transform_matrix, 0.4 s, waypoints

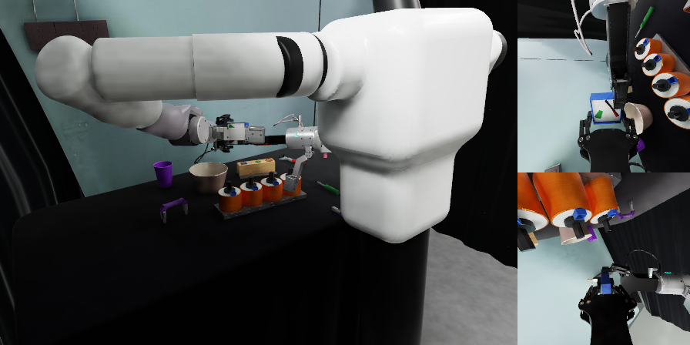R 437 83 212, 78 61 -14, -56 78 29, 21. L 474 109 231, 66 -69 -30, -25 18 -95, 71. Camera -438 532 525, 80 -46 -39, -50 -87 -1
right matrix: -0.288 -0.561 0.776 0.437 0.140 0.777 0.614 0.083 -0.947 0.286 -0.145 0.212; gripper: 0.021
left matrix: -0.713 -0.245 0.657 0.474 -0.699 0.180 -0.692 0.109 0.052 -0.953 -0.300 0.231; gripper: 0.071

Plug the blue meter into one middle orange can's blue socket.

right matrix: -0.287 -0.562 0.776 0.437 0.140 0.777 0.614 0.083 -0.948 0.285 -0.145 0.212; gripper: 0.000
left matrix: -0.714 -0.245 0.656 0.478 -0.699 0.181 -0.692 0.106 0.051 -0.952 -0.300 0.230; gripper: 0.068
